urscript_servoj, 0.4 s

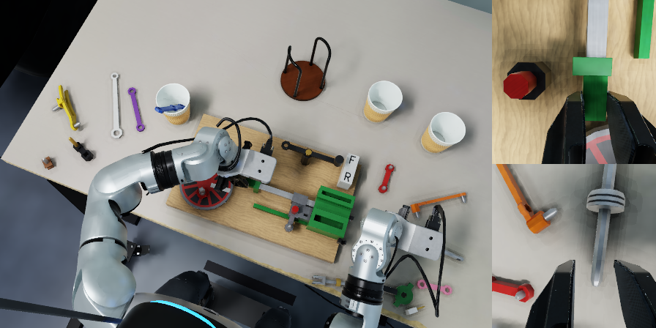R joints -39 -30 6 9 95 -5 -91, 349 -248 55, 36 -38 -85, -93 -12 -34, 24. L joints -67 40 -57 5 -10 51 -62, 309 66 54, 5 -36 -93, -99 -13 0, 15. Camera 61 -52 944, 30 14 -94, 43 -90 0
servoj([-0.6814, -0.5180, 0.1127, 0.1584, 1.6599, -0.0860, -1.5935]) # right
rq_move(180) # right
servoj([-1.1733, 0.6990, -0.9871, 0.0883, -0.1832, 0.8973, -1.0852]) # left
rq_move(209) # left

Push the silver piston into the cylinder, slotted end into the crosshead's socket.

servoj([-0.7890, -0.4627, 0.1566, 0.4311, 1.6220, -0.1709, -1.5636]) # right
rq_move(187) # right
servoj([-1.1715, 0.6949, -0.9858, 0.0811, -0.1855, 0.9056, -1.0802]) # left
rq_move(255) # left
